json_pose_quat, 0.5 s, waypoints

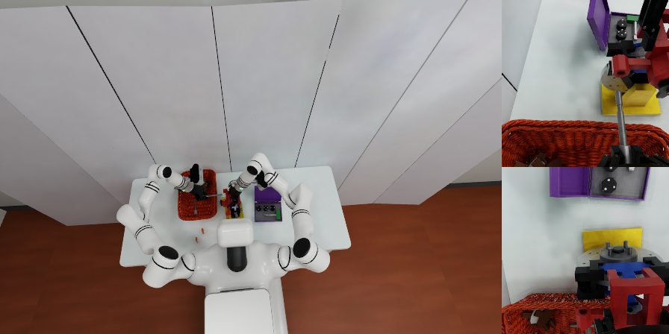R 345 30 211, -2 37 -93, -100 -8 -1, 54. L 394 161 159, 3 -43 -90, -100 -8 0, 16. Camera -178 -34 1420, 50 -3 -87, -7 -100 0
{"right": {"position": [0.345, 0.030, 0.211], "rotation": [0.132, -0.724, 0.663, 0.137], "gripper": 0.054}, "left": {"position": [0.394, 0.161, 0.159], "rotation": [0.149, 0.718, -0.661, 0.161], "gripper": 0.016}}

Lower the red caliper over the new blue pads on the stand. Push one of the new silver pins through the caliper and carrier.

{"right": {"position": [0.344, 0.030, 0.190], "rotation": [0.132, -0.726, 0.660, 0.142], "gripper": 0.013}, "left": {"rotation": [0.148, 0.717, -0.661, 0.161], "gripper": 0.000}}
